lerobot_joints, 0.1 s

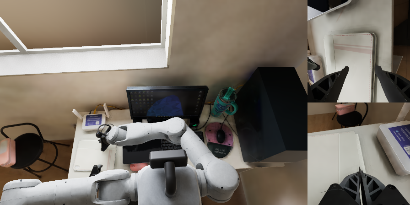R joints -21 -112 -18 -62 87 31 -14, 308 387 57, 16 64 -75, 97 -24 0, 0. L joints 78 25 15 -135 11 20 36, 132 362 48, 61 -4 -79, -79 6 -62, 54. Camera -48 47 1176, 48 -2 -88, -5 -100 -1
{"right_j1.pos": -20.7, "right_j2.pos": -111.6, "right_j3.pos": -18.1, "right_j4.pos": -62.1, "right_j5.pos": 86.9, "right_j6.pos": 31.0, "right_j7.pos": -13.5, "right_grip.pos": 0, "left_j1.pos": 78.3, "left_j2.pos": 25.3, "left_j3.pos": 14.8, "left_j4.pos": -135.0, "left_j5.pos": 11.1, "left_j6.pos": 19.7, "left_j7.pos": 35.8, "left_grip.pos": 66}

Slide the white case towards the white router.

{"right_j1.pos": -20.8, "right_j2.pos": -111.7, "right_j3.pos": -18.3, "right_j4.pos": -62.1, "right_j5.pos": 86.8, "right_j6.pos": 31.0, "right_j7.pos": -13.5, "right_grip.pos": 0, "left_j1.pos": 78.2, "left_j2.pos": 24.5, "left_j3.pos": 14.7, "left_j4.pos": -134.3, "left_j5.pos": 10.9, "left_j6.pos": 19.9, "left_j7.pos": 35.7, "left_grip.pos": 67}
